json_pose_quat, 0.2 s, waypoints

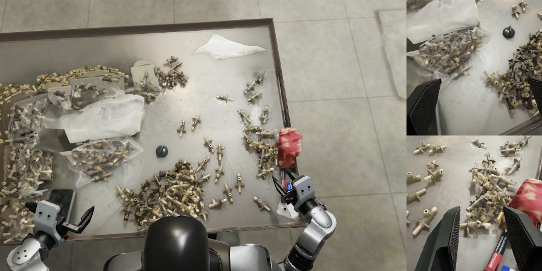R 212 -271 110, 83 41 -37, 43 -90 -3, 39. L 161 272 206, 73 -33 -60, -39 -92 3, 82. Camera 61 -49 985, 31 -1 -95, -7 -100 -1
{"right": {"position": [0.212, -0.271, 0.110], "rotation": [0.137, -0.810, -0.174, -0.543], "gripper": 0.039}, "left": {"position": [0.161, 0.272, 0.206], "rotation": [0.101, 0.879, -0.170, 0.434], "gripper": 0.082}}

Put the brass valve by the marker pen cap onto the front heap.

{"right": {"position": [0.174, -0.249, 0.072], "rotation": [0.140, -0.849, -0.296, -0.414], "gripper": 0.033}}
